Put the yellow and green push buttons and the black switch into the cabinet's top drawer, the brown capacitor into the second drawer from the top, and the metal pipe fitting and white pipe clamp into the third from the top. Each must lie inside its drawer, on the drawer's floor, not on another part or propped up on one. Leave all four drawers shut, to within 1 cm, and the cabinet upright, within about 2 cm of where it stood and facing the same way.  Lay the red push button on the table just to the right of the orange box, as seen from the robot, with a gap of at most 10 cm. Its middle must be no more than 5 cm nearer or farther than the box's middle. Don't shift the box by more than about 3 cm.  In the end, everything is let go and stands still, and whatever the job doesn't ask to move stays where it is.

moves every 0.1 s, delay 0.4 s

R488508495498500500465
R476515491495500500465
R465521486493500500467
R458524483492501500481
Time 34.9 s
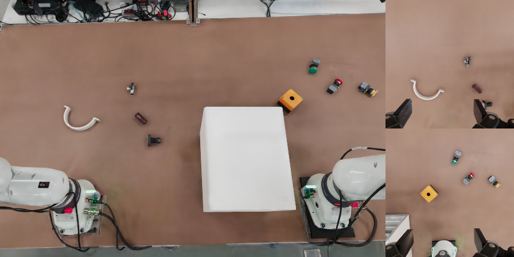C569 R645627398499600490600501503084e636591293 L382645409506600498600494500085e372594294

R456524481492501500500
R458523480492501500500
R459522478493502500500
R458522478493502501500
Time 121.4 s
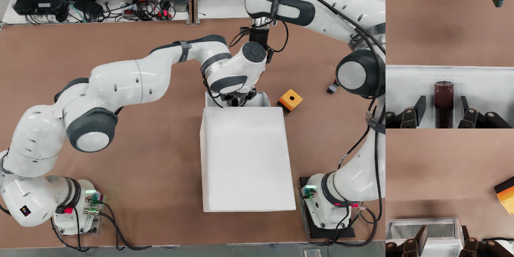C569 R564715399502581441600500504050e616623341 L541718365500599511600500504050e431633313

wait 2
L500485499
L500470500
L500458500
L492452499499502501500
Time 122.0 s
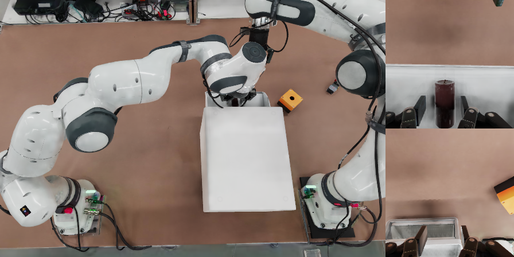C569 R564715399502581441600500504050e616623341 L541718365500599511600500504050e430632313

L486451498498504502500
L483457497497505502500
L472471495496507502500
L462484493496510501500
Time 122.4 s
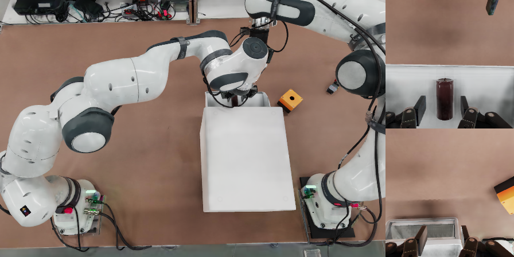C569 R564716399502581441600500504050e616623341 L541711365501599513600499504050e429630312

L453494491495511501500
R494501498 L448499489495512501500
R489502495 L445500488495513501500
R484503492 L446500487495513500500
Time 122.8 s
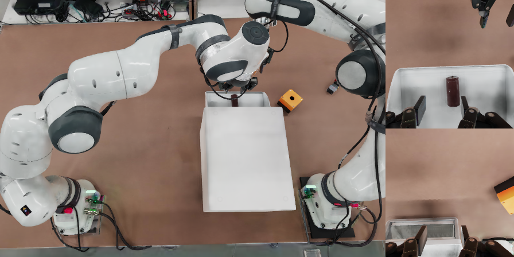C569 R564716399502581441600500504050e616623341 L536698366500599514600500497050e425623310

R480504490 L447501487496513500500
R479504489 L448501487496513499500
R480504488 L450501488496512499500
R480504488499501500500 L451501488496512499500
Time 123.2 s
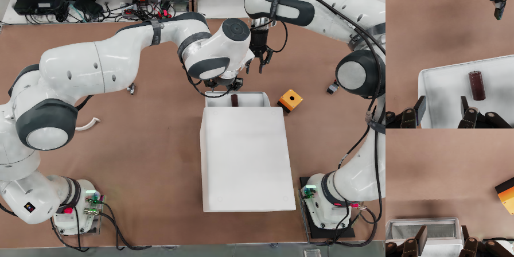C569 R563716399502581441600500504050e615623341 L522697366499599513599503484050e414613308

R480504488 L451501489497512498500
R480504489 L453501490497512498500
R479504488 L453502490497513498500
R478504488 L454502490497513498500
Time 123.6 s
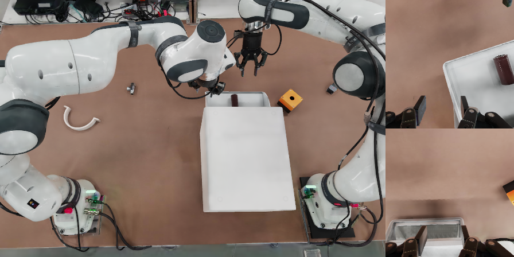C569 R557717396503581442600499505050e613623341 L507698364499599511595505469050e404604303

R479503488 L456502490497512498500
R479503488498502501500 L457503491497512497500
R479503488 L458503492497512497500
R479503488 L459504493498512497500
